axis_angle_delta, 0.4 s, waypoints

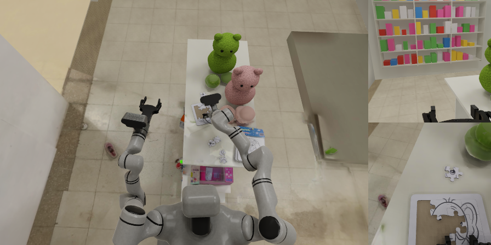R 562 -55 19, 46 10 -88, 28 -96 4, 33. L 527 234 211, 96 -12 -26, -13 -99 -2, 62. Camera 23 60 1119, 40 2 -92, 4 -100 0

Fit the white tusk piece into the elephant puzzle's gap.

right position: -0.8 -0.3 1.9; rotation: -0.57 0.66 -0.49 0.1; gripper: 3.3
